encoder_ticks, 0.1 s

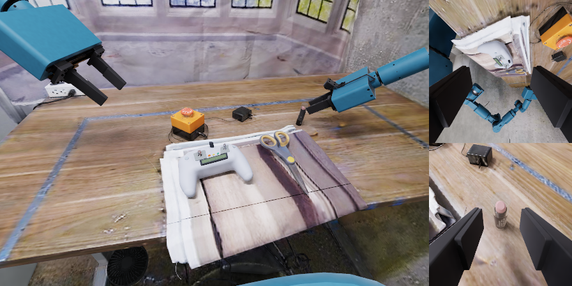R joints 48 49 91 87 27 38 -103, 559 -417 75, 48 56 -68, 77 -64 1, 36. L joints -46 73 45 -59 -2 -89 83, 462 122 219, -23 -63 -74, 94 -34 0, 60. Torso joints 0. Base. Head -10 39. Camera 58 -10 386, 76 -14 -63, -19 -98 0
2596,2600,3089,3042,2354,2477,879,36,1521,2874,2559,1372,2029,1037,2995,60,0,0,0,2048,1931,2492

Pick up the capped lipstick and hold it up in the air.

2584,2595,3096,3047,2358,2466,868,36,1521,2874,2559,1372,2029,1037,2995,60,0,0,0,2048,1931,2491
